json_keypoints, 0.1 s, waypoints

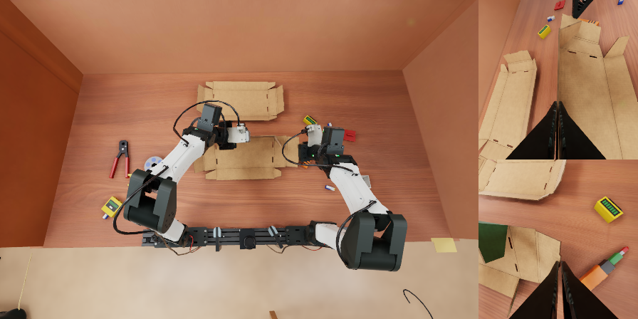R 338 -222 86, 54 25 -80, 21 -96 -17, 5. L 371 17 115, 25 -68 -69, -95 -2 -32, 2. Camera 39 25 878, 30 0 -95, -1 -100 0
{"right": {"points": [273.0, -252.3, 182.3, 334.9, -209.5, 88.1, 340.3, -234.0, 83.9]}, "left": {"points": [340.7, 98.0, 198.4, 359.9, 16.5, 111.6, 381.1, 16.9, 118.9]}}

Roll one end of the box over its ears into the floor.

{"right": {"points": [249.6, -272.9, 164.0, 318.5, -214.5, 83.9, 327.4, -238.9, 78.1]}, "left": {"points": [302.5, 101.3, 247.7, 340.1, 20.8, 166.4, 357.3, 21.1, 176.6]}}
